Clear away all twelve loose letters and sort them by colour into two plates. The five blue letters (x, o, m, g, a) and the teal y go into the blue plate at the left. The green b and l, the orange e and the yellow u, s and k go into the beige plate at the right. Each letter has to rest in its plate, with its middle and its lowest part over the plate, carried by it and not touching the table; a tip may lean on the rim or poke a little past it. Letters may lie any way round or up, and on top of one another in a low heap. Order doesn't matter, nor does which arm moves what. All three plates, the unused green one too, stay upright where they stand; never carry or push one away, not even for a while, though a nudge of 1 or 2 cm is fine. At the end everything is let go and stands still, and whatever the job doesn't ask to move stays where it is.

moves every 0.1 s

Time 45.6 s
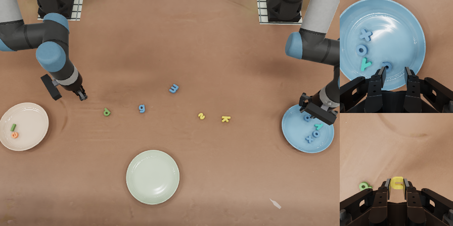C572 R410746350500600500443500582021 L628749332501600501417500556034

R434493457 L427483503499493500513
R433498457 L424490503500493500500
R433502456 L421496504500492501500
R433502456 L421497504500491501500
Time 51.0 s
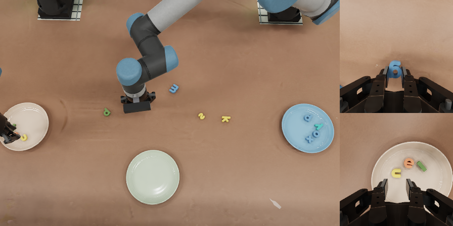C572 R351745311500600500443499582033 L467755342501600500401501486021

L499495499
L500495499
L500496499
L500496500
L500497500
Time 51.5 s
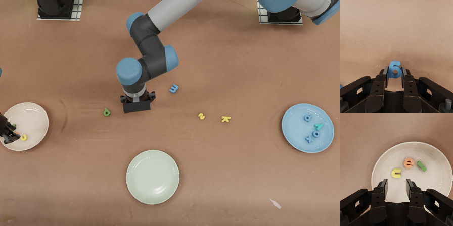C572 R351745311500600500443499582033 L467754342500600500401500486021

L500498500
hold
hold
R506499501500500500517 L501494499
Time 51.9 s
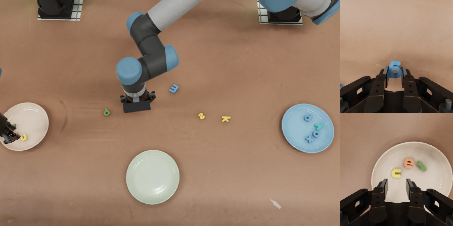C572 R351745311500600500443499582033 L467754342500600500401500486021

R512498501500499500517 L503488499
R528497504500499500516 L519481496
R541498505 L534478494
R560499508500499500500 L557481490
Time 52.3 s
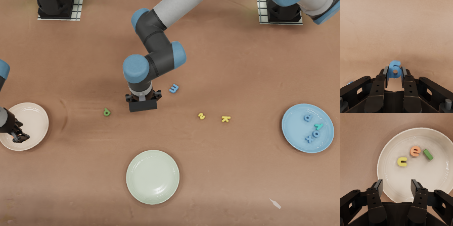C572 R359745312500600501442499582049 L473748341500600500401500486021

R570499508 L569487488
R578500510500498500500 L579494486
R578500510500498500500 L579497486
R579500511500497500500 L579499486
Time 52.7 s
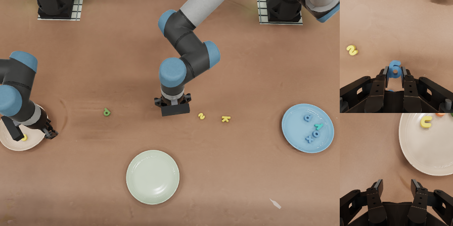C572 R385744315500600501441499580049 L499745336500600500401500486021

R579500510 L579500487
R580501510500497500500 L579500486
R580502509 L580501486
R579502510500497500500 L579500486
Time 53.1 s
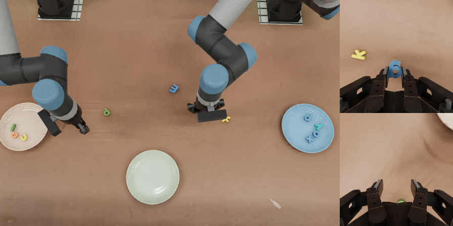C572 R414744319500600500438500578049 L528744331500600500401500486021

R579502509500497500500 L580501487
R579503510500497500500 L579500487
R580503509500497500500 L580501486
R579503510 L579500486
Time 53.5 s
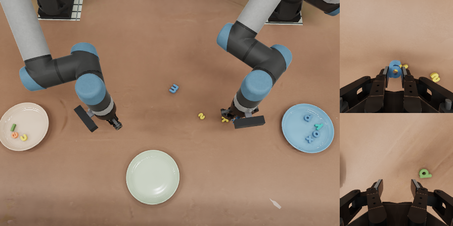C572 R446744323500600500435500576049 L561744325500600500401500486021

R579503510501497500500 L580501487
R579504510 L580500487
R580504510501497500500 L580501487
R580504510500497500500 L579502486
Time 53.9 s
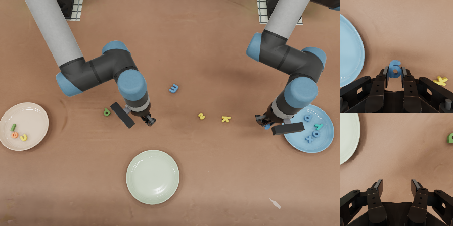C572 R474744326500600500432500574049 L590744320500600500401500486021

R580504511500497500500 L579504487
R580504511 L573512488
R580505511501498500500 L566520490
R578508511 L546528493
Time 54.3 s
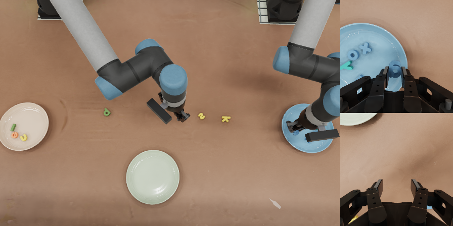C572 R500743330500600500431500572049 L613747316500600499401500486021

R577511510500498500500 L531530496
R564519510 L513528499
R552524508500498500500 L507523501
R529525505 L502517502
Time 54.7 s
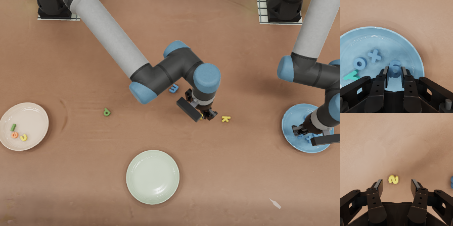C572 R525749333500600500429500570049 L621756314500600499401500486021

R516522503 L502513502
R505515502 L501509501
R503509502 L501506501
R502505501 L501504502501500500514
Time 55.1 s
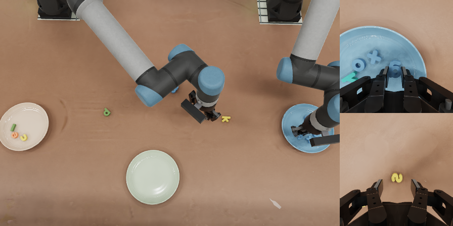C572 R527752333500600500429500570049 L621757314500600499401500486021

R502505501 L501504502501500500512
R502504501 L501504502501500500512
R502504501 L500503501501500500506
R501503501
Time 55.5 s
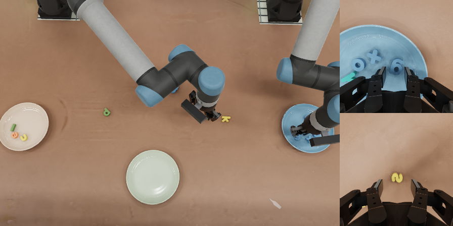C572 R527753333500600500429500570049 L621758314500600500401500486033

R501502501
hold
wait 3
R500506500 L500494500
R500512500 L500488500
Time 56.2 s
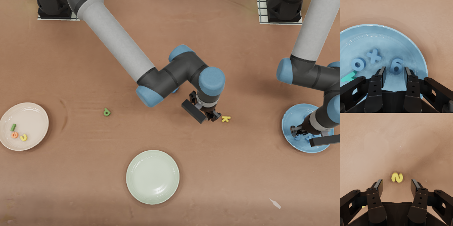C572 R527754333500600500429500570049 L621758315500600501401500486032

R500517500 L500475499
R499519501 L500466499
R499517501 L500467499
R499515501 L500475499
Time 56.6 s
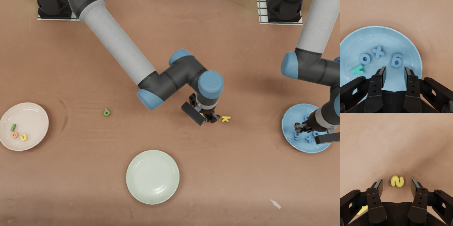C572 R527760333500600500429500570049 L621748315500600501401500486032

R500510501 L500487498
R499508501 L500492498
R499505501 L500496499
R499504501 L500496499
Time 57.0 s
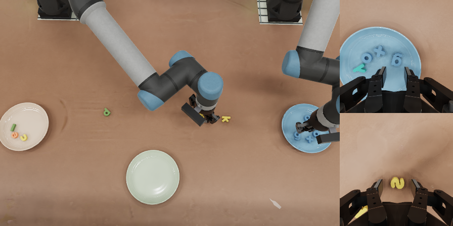C572 R528762333500600500429500570049 L621746315500600501401500486032

R499502500500500500460 L500496499
R499501500500500500460 L500497499
R499501500500500500460
R500500500500500500466
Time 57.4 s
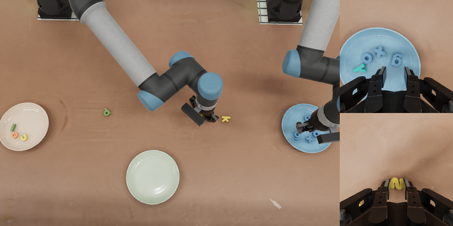C572 R527763333500600500429500570022 L621746314500600500401500486032

R500496500500500500477
R500493500500501500477
R500485500500500500477
R500477499
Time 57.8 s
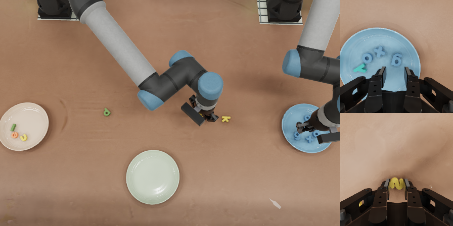C572 R527761334500600501429499570023 L621746314500600500401500486032

R501476498
R501480498
R502486498
R501489498
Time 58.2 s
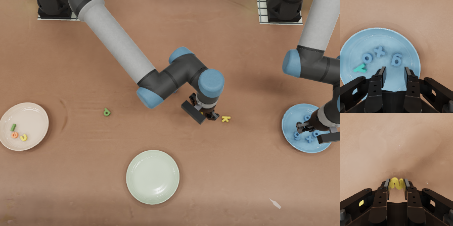C572 R527757334499600501429499570023 L621746314500600500401500486032

R501492498
R501492498
R501492498
R501493498
R501495499
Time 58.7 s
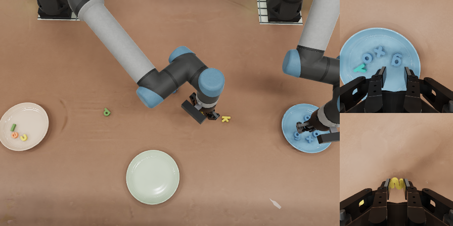C572 R527756334500600500429500570023 L621746314500600500401500486032

R501497499
R500497499
hold
hold
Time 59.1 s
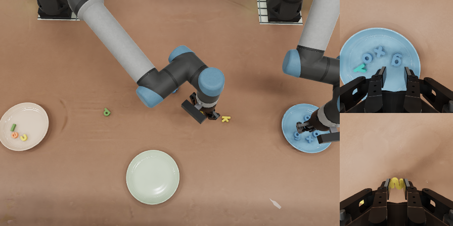C572 R527755333500600500429500570023 L621746314500600500401500486032

hold
hold
R498495500 L495499502500501500517
R497489500 L490498504500503500517
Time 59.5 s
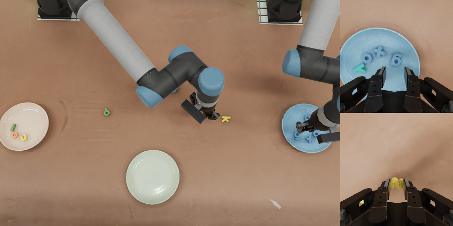C572 R527754333500600500429500570023 L620745315500600500401500487039

R482480500 L475497510500505500517
R468476500 L463498515500507500505
R444478499 L446500523500508500500
R431484498 L438501526500509500500
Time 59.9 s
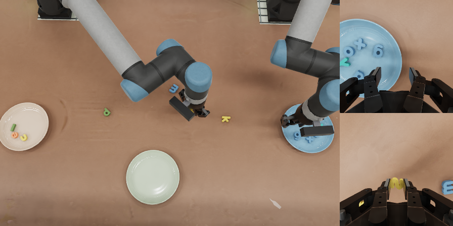C572 R514746333500600500429500570023 L606744320500600500400500495050

R420492498 L430501529500511499500
R420496498 L429501529500512499500
R420499498 L428501530500513500500
R420500498 L428502530500513500500
